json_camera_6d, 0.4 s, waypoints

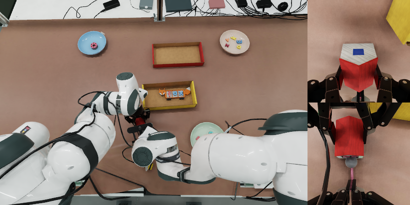R -52 200 897, -5 2 100, 97 -22 6, 6. L -78 116 918, 12 64 76, 97 -24 5, 52. Camera 938, -2 -33 -94
{"right": {"position": [-0.052, 0.200, 0.897], "rotation": [-0.225, -0.974, 0.012, 0.973, -0.224, 0.055], "gripper": 0.006}, "left": {"position": [-0.078, 0.116, 0.918], "rotation": [-0.219, -0.733, 0.644, 0.968, -0.244, 0.051], "gripper": 0.052}}

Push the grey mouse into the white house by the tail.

{"right": {"position": [-0.048, 0.209, 0.893], "rotation": [-0.229, -0.973, 0.020, 0.972, -0.228, 0.057], "gripper": 0.000}, "left": {"position": [-0.082, 0.122, 0.917], "rotation": [-0.220, -0.724, 0.653, 0.969, -0.238, 0.064], "gripper": 0.012}}
